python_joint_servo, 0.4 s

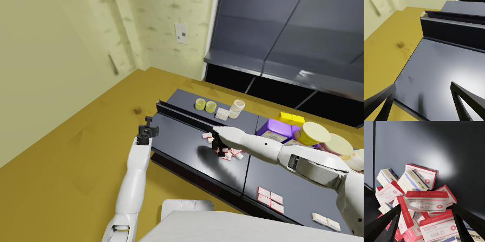R joints -46 -37 85 76 44 34 83, 496 -242 64, -16 -39 -91, 9 91 -41, 82. L joints -5 9 1 -96 0 40 1, 605 294 178, 79 7 -61, -1 -99 -14, 89. Torso joints -135. Base. Camera 158 60 896, 58 1 -82, 2 -100 0
right.servo_j([-0.806, -0.640, 1.489, 1.324, 0.771, 0.594, 1.456])
right.gripper.move(0.082)
left.servo_j([-0.083, 0.151, 0.011, -1.683, -0.001, 0.694, 0.016])
left.gripper.move(0.089)
torso.move(-0.135)
base.move(0.000, 0.000, 0.000)

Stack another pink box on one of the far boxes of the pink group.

right.servo_j([-0.821, -0.639, 1.529, 1.293, 0.776, 0.589, 1.413])
